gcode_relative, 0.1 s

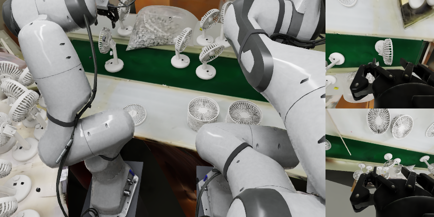R 352 -262 393, 48 1 -88, -1 100 1, 89. L 676 358 260, 1 9 -100, 13 99 9, 89. Camera -271 -42 843, 60 9 -79, 9 -100 -5

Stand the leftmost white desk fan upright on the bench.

T1 G91 G1 X0.0 Y0.0 Z0.0 A0.0 B0.0 C0.0 S88.8
T2 G91 G1 X-1.5 Y-0.2 Z-6.6 A0.0 B-0.2 C0.8 S88.7
